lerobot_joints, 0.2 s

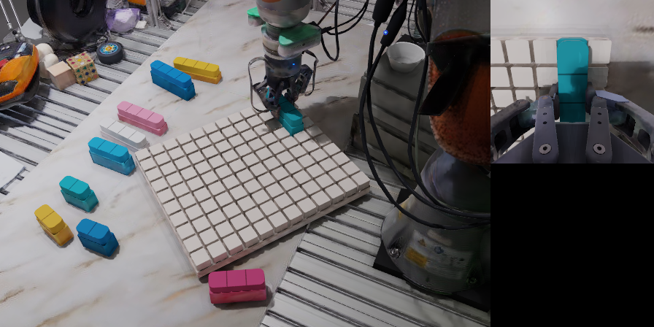R joints -23 24 0 -116 0 40 12, 385 -168 57, 0 0 -100, -56 -83 0, 31. Camera 75 552 758, 33 -58 -75, -89 -45 -5
{"j1.pos": -23.4, "j2.pos": 24.0, "j3.pos": -0.1, "j4.pos": -115.8, "j5.pos": -0.5, "j6.pos": 40.2, "j7.pos": 11.6, "grip.pos": 37}

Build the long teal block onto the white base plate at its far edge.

{"j1.pos": -23.4, "j2.pos": 24.1, "j3.pos": -0.1, "j4.pos": -115.9, "j5.pos": -0.5, "j6.pos": 40.0, "j7.pos": 11.6, "grip.pos": 86}
